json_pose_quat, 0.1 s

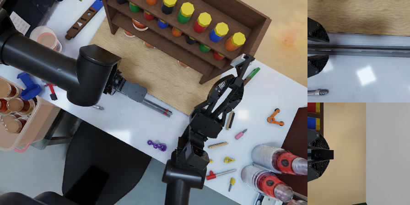R 499 -219 374, 86 -1 52, -1 -100 0, 18. L 383 89 57, 5 0 -100, -100 -3 -5, 26. Camera 303 -47 840, 12 -4 -99, 47 -88 9
{"right": {"position": [0.499, -0.219, 0.374], "rotation": [0.003, 0.491, -0.004, 0.871], "gripper": 0.018}, "left": {"position": [0.383, 0.089, 0.057], "rotation": [0.016, -0.716, 0.698, -0.016], "gripper": 0.026}}

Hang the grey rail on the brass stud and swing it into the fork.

{"right": {"position": [0.500, -0.219, 0.370], "rotation": [0.003, 0.495, -0.004, 0.869], "gripper": 0.000}, "left": {"gripper": 0.025}}
